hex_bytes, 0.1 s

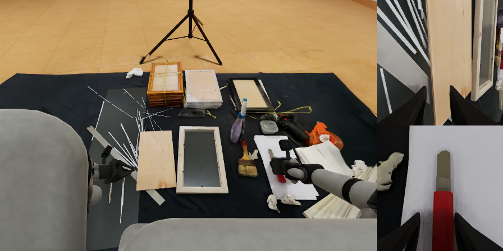R 403 718 467, -2 76 65, 100 0 3, 38. L -239 703 416, 70 59 39, 63 -78 3, 26. Base. Camera 746, 1 71 70, 100 -1 0

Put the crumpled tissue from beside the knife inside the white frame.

81F7A37B58397F28087B37FB7837A483B80D804B1F800800800
